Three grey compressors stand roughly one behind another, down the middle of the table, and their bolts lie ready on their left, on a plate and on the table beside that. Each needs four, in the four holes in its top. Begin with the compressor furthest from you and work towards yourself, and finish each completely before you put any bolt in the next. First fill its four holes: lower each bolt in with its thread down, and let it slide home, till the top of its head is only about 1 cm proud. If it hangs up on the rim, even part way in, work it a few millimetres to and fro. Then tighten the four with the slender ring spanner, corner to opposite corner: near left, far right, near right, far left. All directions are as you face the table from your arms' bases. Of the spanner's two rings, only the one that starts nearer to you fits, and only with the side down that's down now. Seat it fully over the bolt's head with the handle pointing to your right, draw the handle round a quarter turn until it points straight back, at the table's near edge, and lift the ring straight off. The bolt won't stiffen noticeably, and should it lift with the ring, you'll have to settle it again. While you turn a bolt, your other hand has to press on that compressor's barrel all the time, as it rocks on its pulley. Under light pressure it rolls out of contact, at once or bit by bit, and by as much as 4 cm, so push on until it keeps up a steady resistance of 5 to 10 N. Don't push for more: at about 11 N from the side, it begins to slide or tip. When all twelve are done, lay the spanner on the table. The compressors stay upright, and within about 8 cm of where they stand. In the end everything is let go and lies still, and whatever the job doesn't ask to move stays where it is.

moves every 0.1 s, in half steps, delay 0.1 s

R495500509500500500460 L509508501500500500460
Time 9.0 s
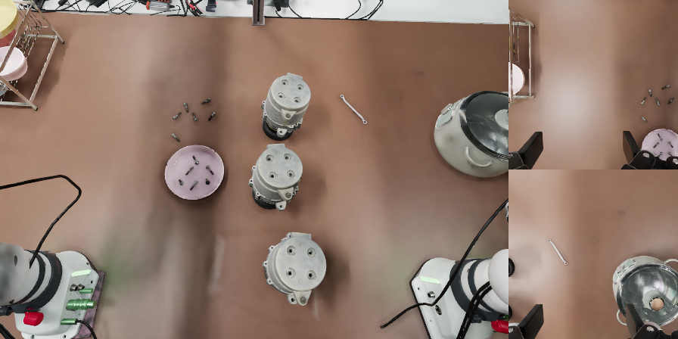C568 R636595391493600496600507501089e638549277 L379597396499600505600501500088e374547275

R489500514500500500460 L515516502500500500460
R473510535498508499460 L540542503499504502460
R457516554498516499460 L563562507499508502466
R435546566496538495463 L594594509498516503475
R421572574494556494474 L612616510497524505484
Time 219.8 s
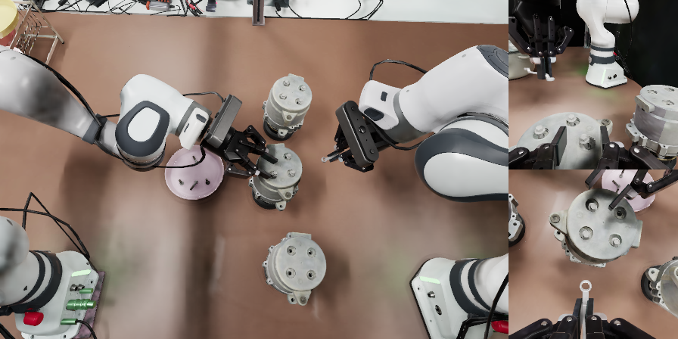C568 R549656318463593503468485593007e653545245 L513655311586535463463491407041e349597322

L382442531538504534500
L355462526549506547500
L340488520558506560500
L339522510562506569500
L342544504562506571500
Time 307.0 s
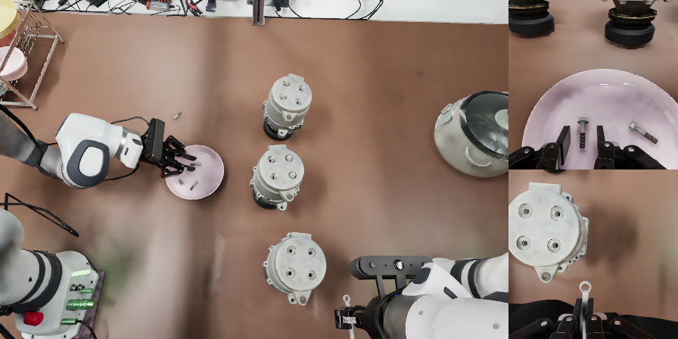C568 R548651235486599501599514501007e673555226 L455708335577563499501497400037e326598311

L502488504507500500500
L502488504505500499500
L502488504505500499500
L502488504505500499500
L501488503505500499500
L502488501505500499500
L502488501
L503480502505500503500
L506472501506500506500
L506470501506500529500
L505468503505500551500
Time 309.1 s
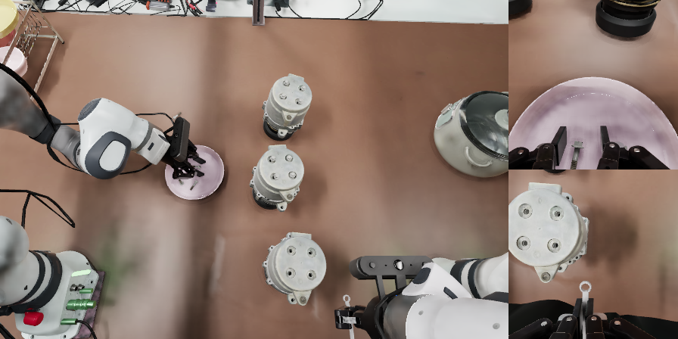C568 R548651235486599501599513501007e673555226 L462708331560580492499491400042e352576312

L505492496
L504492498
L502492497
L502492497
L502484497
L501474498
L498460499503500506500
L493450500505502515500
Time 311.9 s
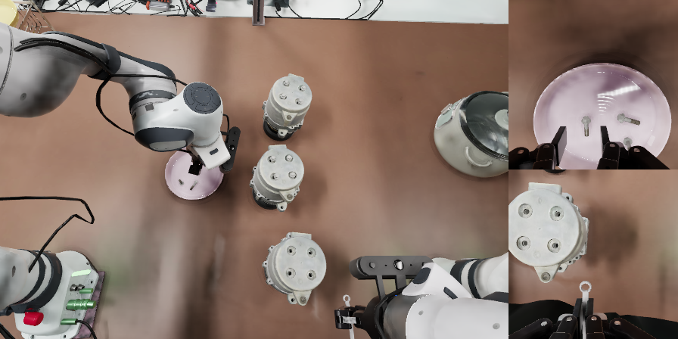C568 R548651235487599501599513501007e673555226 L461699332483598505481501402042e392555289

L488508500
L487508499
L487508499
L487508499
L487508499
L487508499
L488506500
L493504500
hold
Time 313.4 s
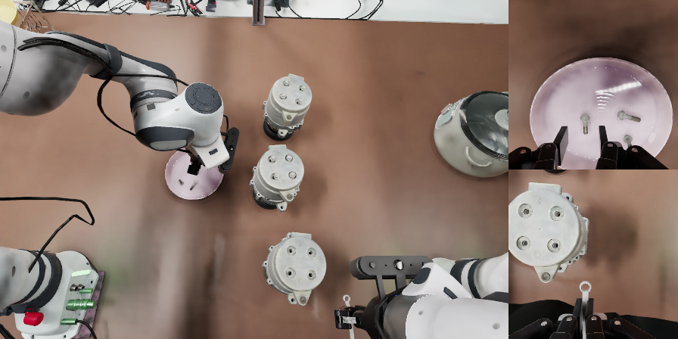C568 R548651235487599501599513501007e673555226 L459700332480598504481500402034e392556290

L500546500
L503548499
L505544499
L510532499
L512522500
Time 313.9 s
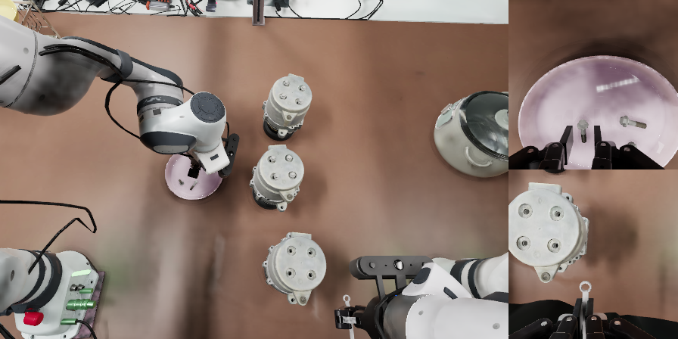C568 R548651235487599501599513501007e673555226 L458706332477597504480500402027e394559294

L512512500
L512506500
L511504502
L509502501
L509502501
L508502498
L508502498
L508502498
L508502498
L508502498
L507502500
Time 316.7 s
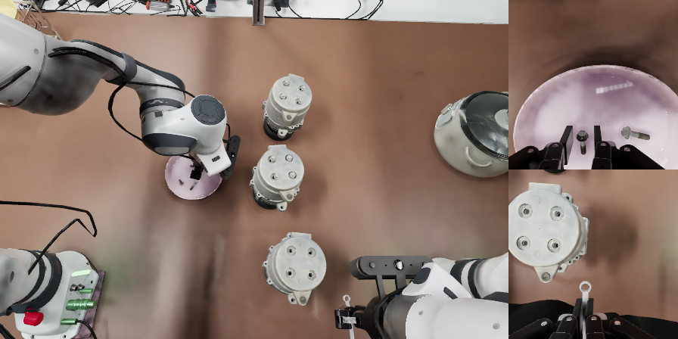C568 R548651235487599501599513501007e673555226 L459709332479598504480500402027e394561296

L499498502500502500472
L499498502500502500475
L499498502500500500485
L499498502500500500487
L499498502500500500487
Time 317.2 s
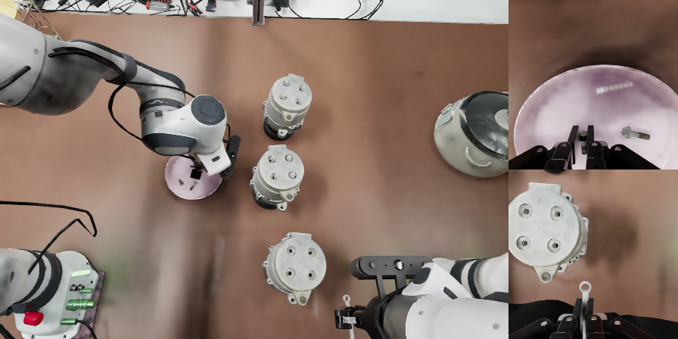C568 R548651235486599501599513501007e673555226 L459709333479598504480500402013e394561296

L499498502500500500487
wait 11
L501490498
L502480497
L512452488496502495490
L520428477491504492490
L542396453481508484490
L555376435475512479490
L566370416471514471490
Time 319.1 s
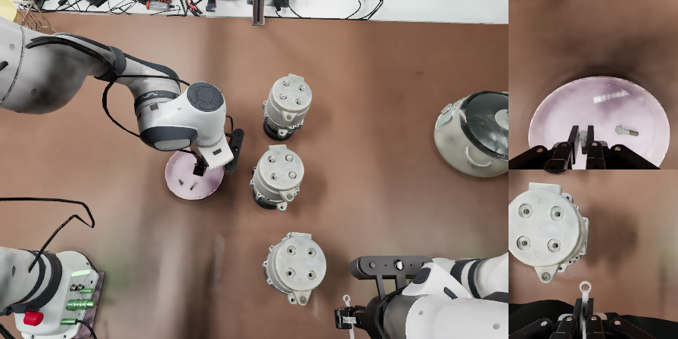C568 R548651235486599501599514501007e673555226 L466699330487599499479496402013e392557291

L571376407468518467490
L574388402467520462490
L577398401464520458490
L581408402462520454490
L586412402461520452490
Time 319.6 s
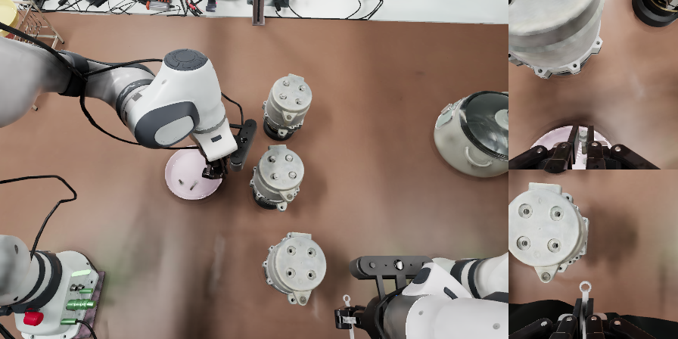C568 R548651235486599501599514501007e673555226 L483677313513597478467483407013e388549277

L591414400463520448490
L599414398464520444490
L605414397465518442490
L610414393464518439490
L619412389463514437490
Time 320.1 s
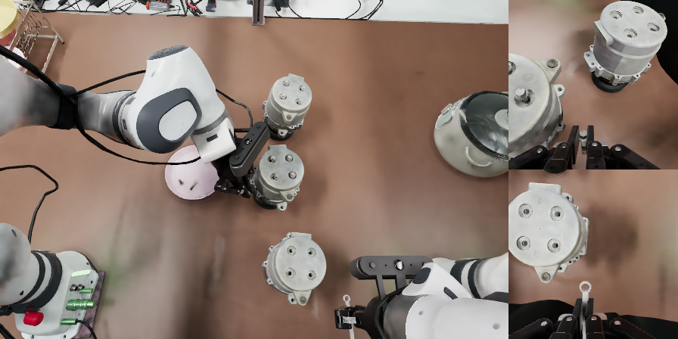C568 R548651235486599501599513501007e673555226 L500663295538582457451479415013e386548274

L628410389462512434490
L635414385461510436490
L643420380461508436490
L635438389465506445490
L626456405469502454490
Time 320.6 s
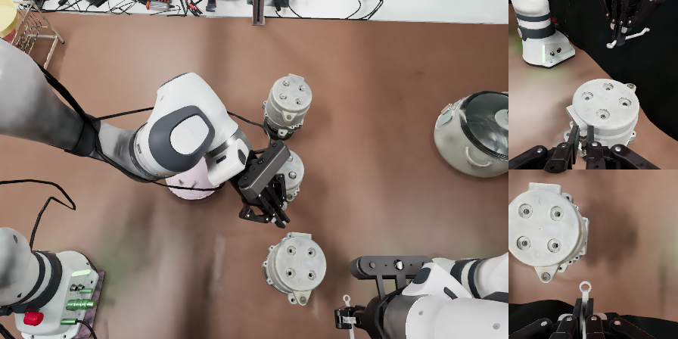C568 R548651235486599501599513501007e673555226 L520653275558558443438487423013e383555291

L599480435474500466490
L577494460477498475490
L557500482481498484490
L544500496486498489490
L536494502489496491490
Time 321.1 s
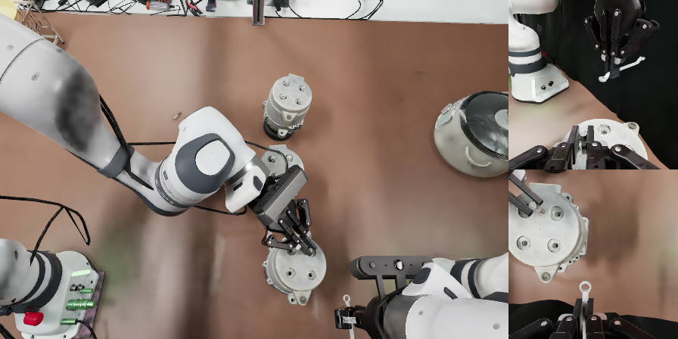C568 R548651235486599501599513501007e673555226 L532653263565543437434490425013e389568307

L530490504491496492490
L528486503492496493490
L526486504493498496490
L526484504493498496490
L526484504493498496490
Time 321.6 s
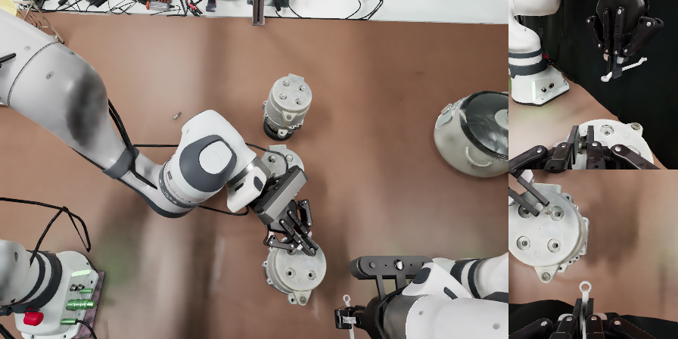C568 R548651235486599501599513501007e673555226 L533655263565541436434489425013e390572310

L525484501493498496490
L525484501493498496490
L525484501493498496490
L524484503493498496490
L524484503493498496490
L522486502495498497490
L518488501495498497490
L515490502
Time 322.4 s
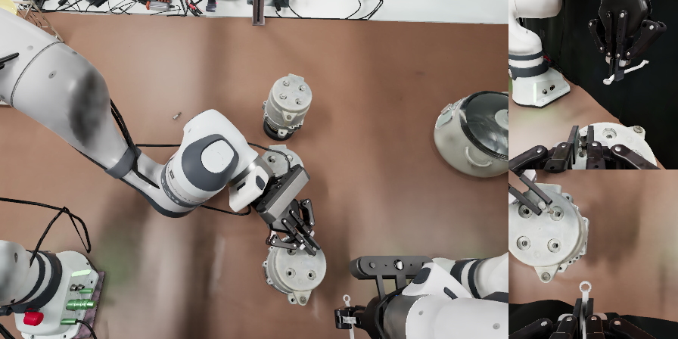C568 R548651235486599501599513501007e673555226 L534654263566540436434489425013e390572310

L515490502
L515490502
L515490502
L515490502
L515490502
L513492501
L511494502
L506498501
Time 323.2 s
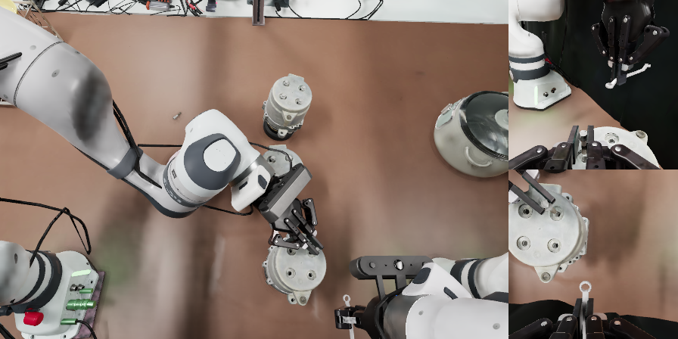C568 R548651235486599501599513501007e673555226 L536653263567538436435489425013e391573311

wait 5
L496500500
L494500499
L494502499
L492504498
L492506498
L492508498
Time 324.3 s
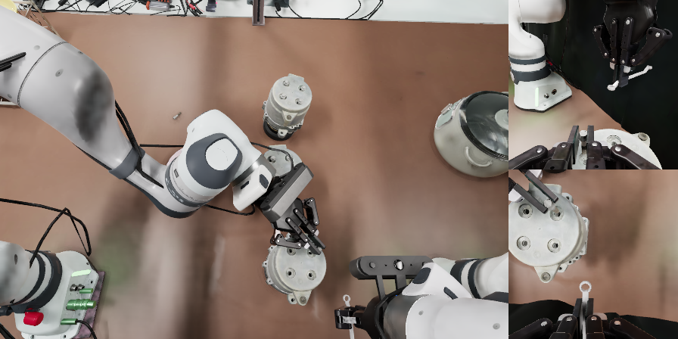C568 R548651235486599501599513501007e673555226 L537653263567538436435489425013e391574311

L492512498
L493514496
L493516496
L492518493
L493518496
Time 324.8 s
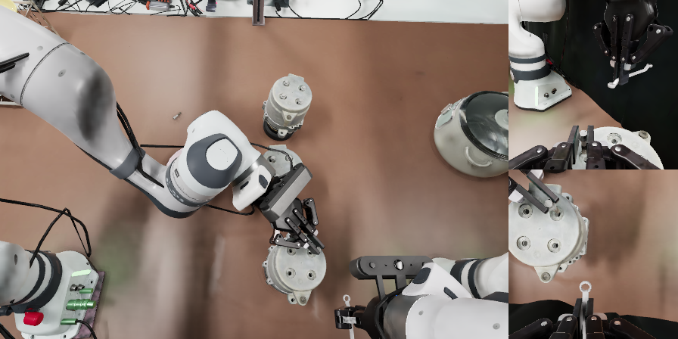C568 R548651235486599501599513501007e673555226 L536654264567537436435489425013e392575312

L493518496
L491520495
L490520494
L490520494
L490522497
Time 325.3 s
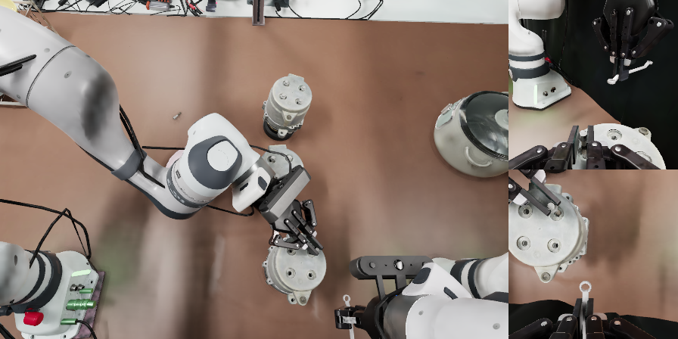C568 R548651235486599501599513501007e673555226 L536656263567537436435489425013e392576313

L490518497
L493514496
L493510496
L493508496
L493506496
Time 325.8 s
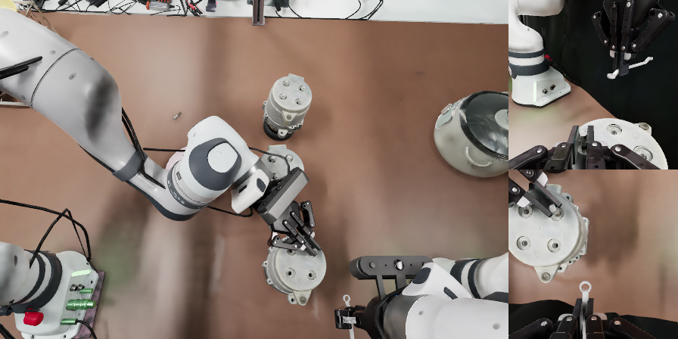C568 R548651235486599501599513501007e673555226 L536658263567537436435488425013e392577314

L493506496
L493506496
L495504497
L497502498
hold
hold
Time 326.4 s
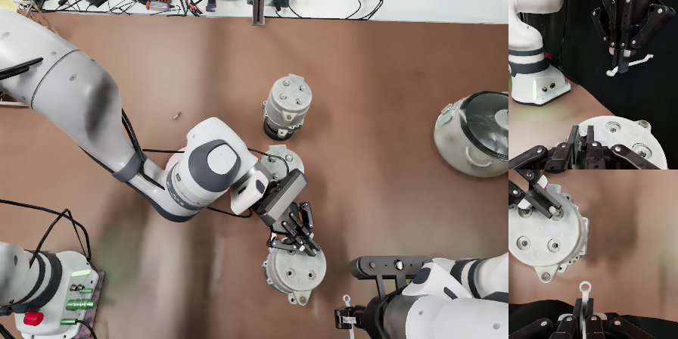C568 R548651235486599501599513501007e673555226 L535659263567538436435489425013e392577314

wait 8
L498498499500500500528
L498498499500500500528
L498498499500500500528
L499498502500500500519
L500498504500500500511
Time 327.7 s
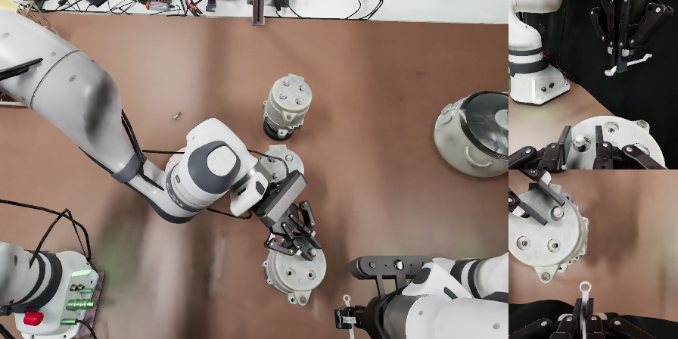C568 R548651235486599501599513501007e673555226 L535659262567538436435489425035e392577314

L500498504
L500498504
L500498504
L500498504
L500498504
L500498504
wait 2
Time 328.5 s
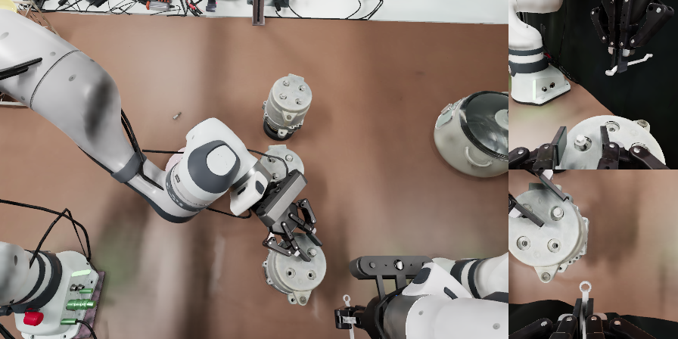C568 R548651235486599501599513501007e673555226 L535659263567538436435489425041e392577314

L496490502
L491484507
L476468521498500508500
L460458532495500516500
L425460556490496536500
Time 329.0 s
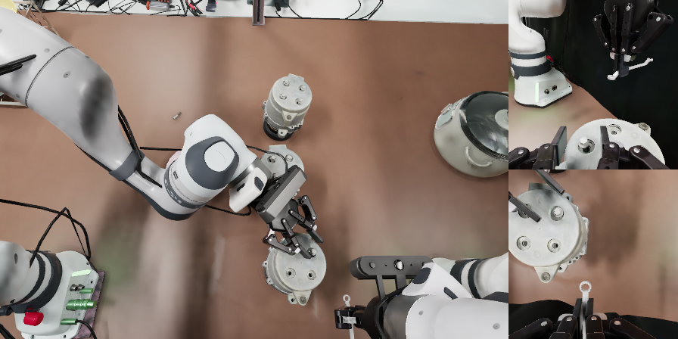C568 R548651235486599501599513501007e673555226 L534656265568537436435488425041e390575313

L395468575489492554500
L374496584490488573500
L366522586490484584500
L368546578492480593500
L376556573494476594500
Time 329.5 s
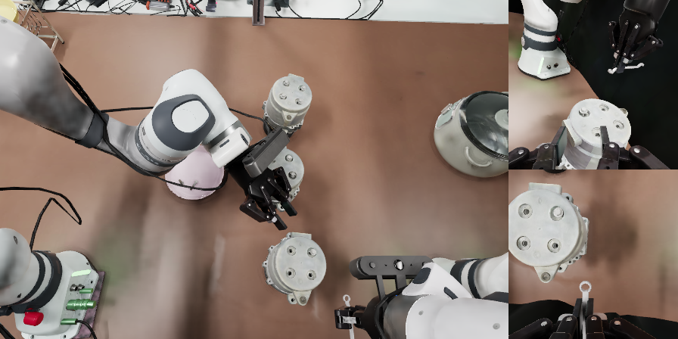C568 R548651235486599501599513501007e673555226 L518650279559548434447461425041e380560299

L382562570497472596500
L388558571498468594500
L396552571502464592500
L403546570504462588500
L408544566506458585500
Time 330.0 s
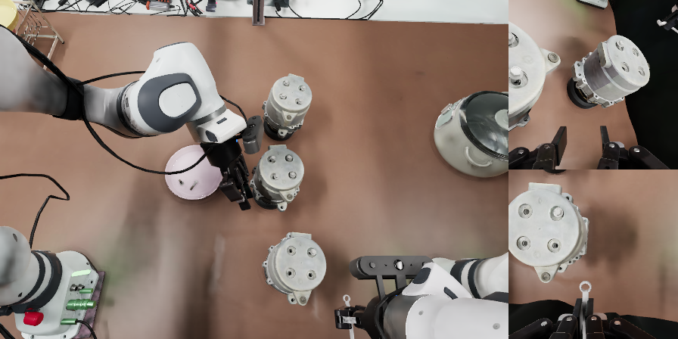C568 R548651235486599501599513501007e673555226 L497662292536572440491439421041e383551283

L410546563507456583500
L409550560511454581500
L409552560513452577500
L410558558515450574500
L410564558518450571500
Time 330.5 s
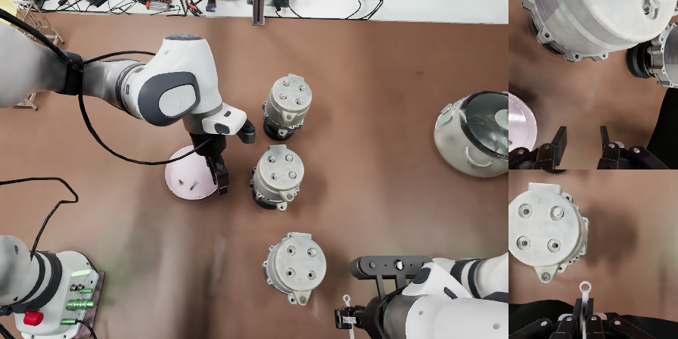C568 R548651235486599501599513501007e673555226 L479673305510588453543453423041e387551281

L410576558520452565500
L412588555522452562500
L425594544516458551500
L439600533515464541500
L463588520509474528500
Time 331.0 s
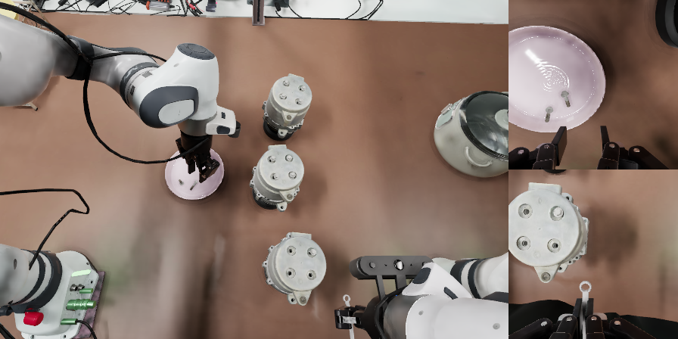C568 R548651235486599501599513501007e673555226 L461687317486593467577489437041e390553285

L481578512508482518500
L497558505504490509500
L503544502501496505500
L507532500
L509526501
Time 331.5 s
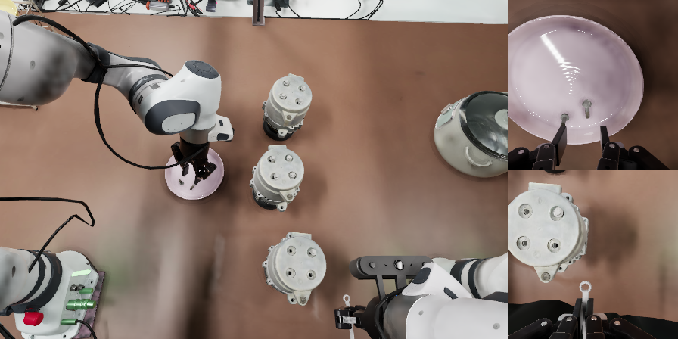C568 R548651235486599501599513501007e673555226 L456697319479593469583500445041e392557292

L511520502
L511518502
L511516502
L509516501
L509516501
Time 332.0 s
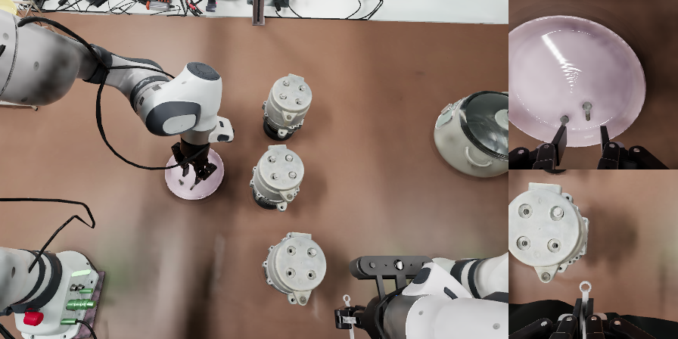C568 R548651235486599501599513501007e673555226 L456698319479593469584501445041e392558292

L510516499
L507514500
L507512500
L506510501
L506510501
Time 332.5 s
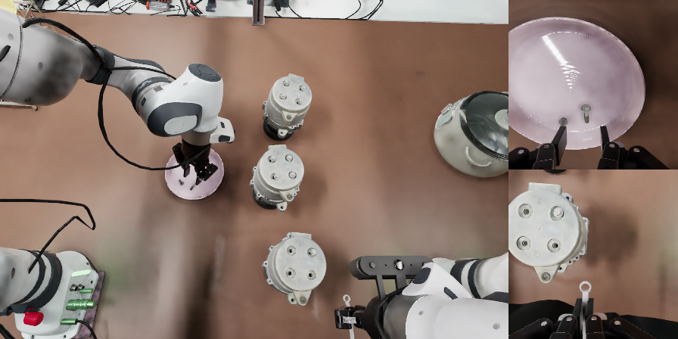C568 R548651235486599501599513501007e673555226 L457699319479593469583500445041e393558293

L504508500
L505510499
L505510499
L505510499
L505510499
L504510500
L504508500
L504506500
L502504501
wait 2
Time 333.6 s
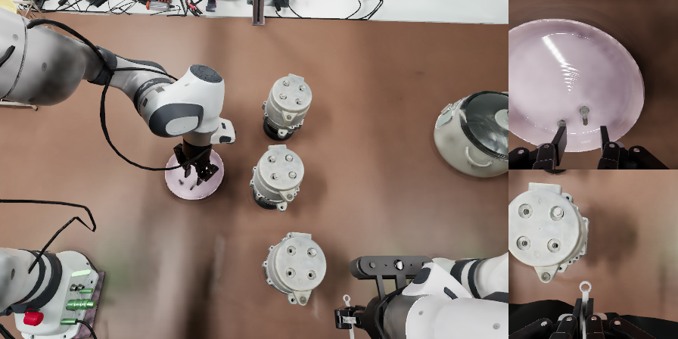C568 R548651235486599501599513501007e673555226 L457700319479593469583500445041e393559294

hold
L502508501500500500486
L502514501500500500486
L501530503500500500489
L501544503
L502546501
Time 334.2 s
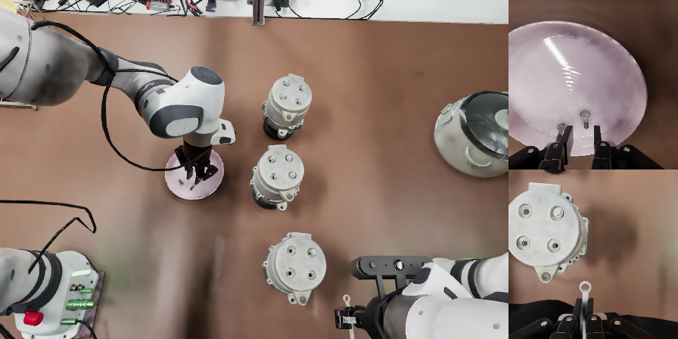C568 R548651235487599501599513501007e673555226 L457702320479593469583501445027e394560295

L503542499
L504528500
L504518500
L503508502
L503502502
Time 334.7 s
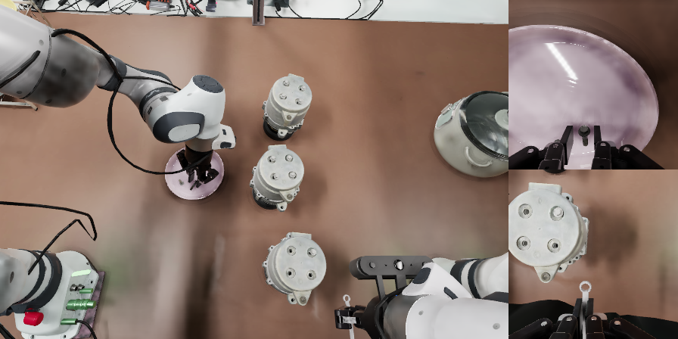C568 R548651235486599501599513501007e673555226 L457708319479593469583500445027e395563299

hold
hold
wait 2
L500500500500500500473
L500500500500500500473
L500500500500500500476
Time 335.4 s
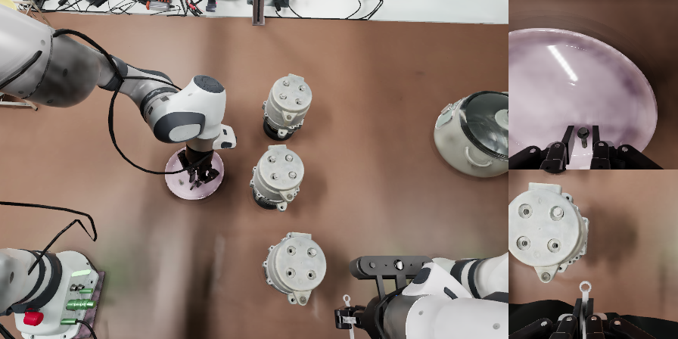C568 R548651235486599501599513501007e673555226 L457708320479593469583500445019e395564299

L500500500500500500485
L500500500500500500487
L500500500500500500487
L500500500500500500487
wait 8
L500490500
L500480500
L500448500499502495490
L499416497496506491490
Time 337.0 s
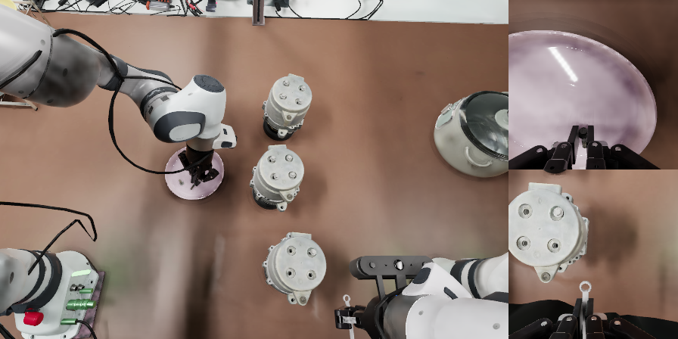C568 R548651235487599501599513501007e673555226 L458708320479593469583500445013e395563298

L499368490493514480490
L492330486489522471490
L487310479491530464490
L482306471494536459490
L488318453496540456490
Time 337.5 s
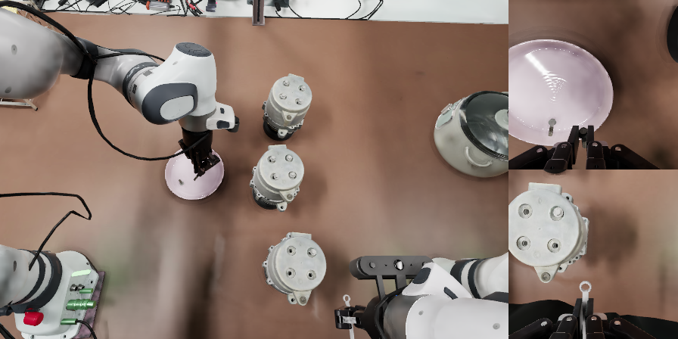C568 R548651235487599501599513501007e673555226 L464686321494593465577482439013e390554286

L496332440498542452490
L513354422502542450490
L530372409504542446490
L546400397508542442490
L559420388509542441490
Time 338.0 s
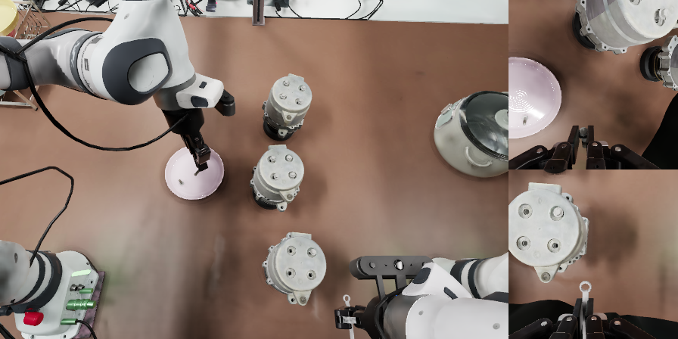C568 R548651235487599501599513501007e673555226 L472656311516591461549458424013e388545255

L568444380513542438490
L575460377515540439490
L580476380519538437490
L585488387523534437490
L589500392525530438490
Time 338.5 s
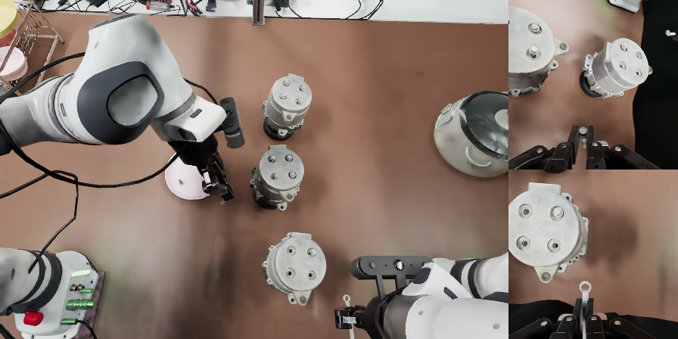C568 R548651235487599501599513501007e673555226 L491644288541581459508452413013e385545236

L591506396527528439490
L599514398529524443490
L604518401530522446490
L612524404529518450490
L621530409528518452490
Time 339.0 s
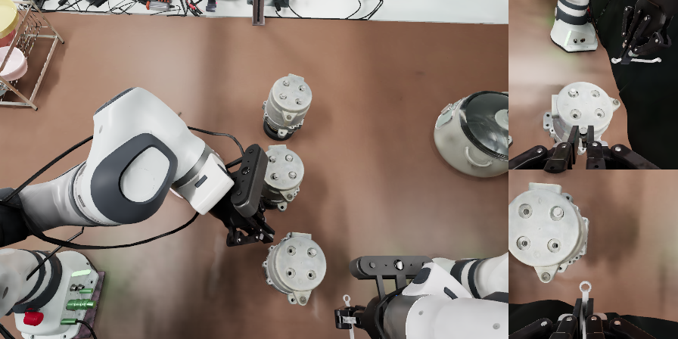C568 R548651235487599501599513501007e673555226 L512642266563568461476470408013e383546231

L617538427523514460490
L612542443517510468490
L588544468509506477490
L568546487502504485490
L546544501499502490490
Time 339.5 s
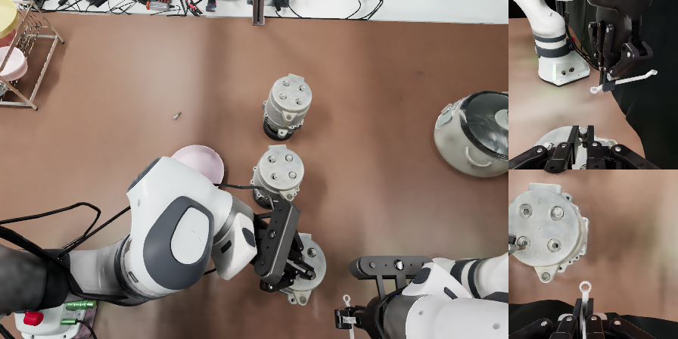C568 R548651235487599501599513501007e673555226 L529647251573558465463491407013e390545244

L529538506499500495490
L519528504
L511518502
L506510501
L503506502
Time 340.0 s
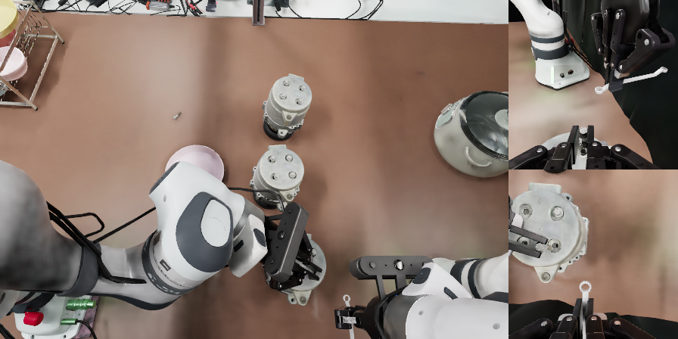C568 R548651235487599501599513501007e673555226 L534652251574556463461490408013e397547259

L501504503
L500504504
L500504504
L500504504
L500504504
L500504504
L500504504
L501504503
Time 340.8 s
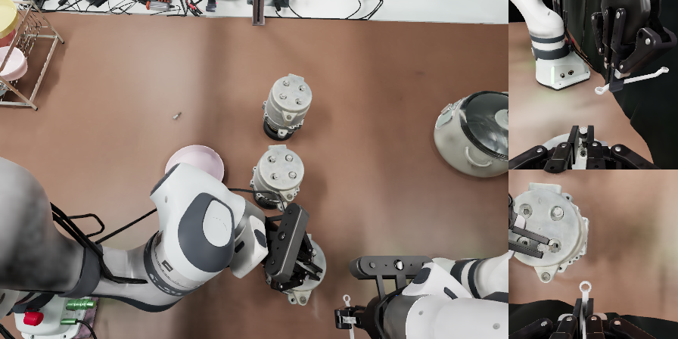C568 R548651235487599501599513501007e673555226 L534652251575556463462491408013e398547259

hold
hold
hold
hold
hold
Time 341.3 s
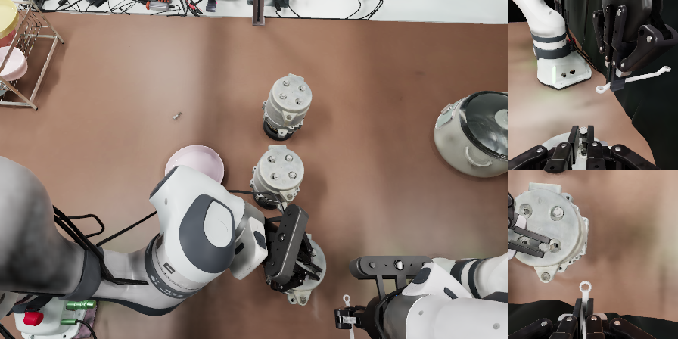C568 R548651235487599501599513501007e673555226 L534653251575556464462491408013e398548260

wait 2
L500502504
L500504504
L500508504
L501510503
L501510503
L501510503
